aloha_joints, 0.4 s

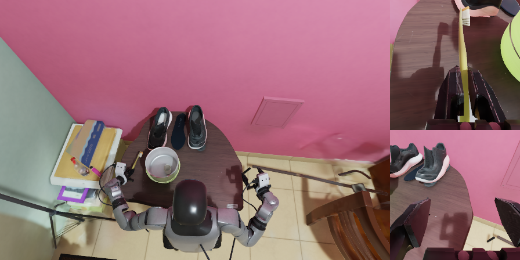R joints 8 -27 -55 -32 28 49 60, 236 -284 189, 89 35 -28, 36 -93 -4, 80. L joints -4 51 29 17 -23 36 -55, 276 339 55, 74 -33 -58, -25 -94 22, 8. Camera -105 9 1205, 49 -1 -87, 2 -100 2
[-0.070, 0.890, 0.513, 0.290, -0.393, 0.626, -0.955, 0.11, 0.146, -0.473, -0.967, -0.557, 0.481, 0.858, 1.041, 1.00]

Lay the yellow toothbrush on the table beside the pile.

[-0.097, 0.860, 0.473, 0.385, -0.360, 0.521, -0.978, 0.00, 0.146, -0.473, -0.967, -0.557, 0.481, 0.858, 1.041, 1.00]
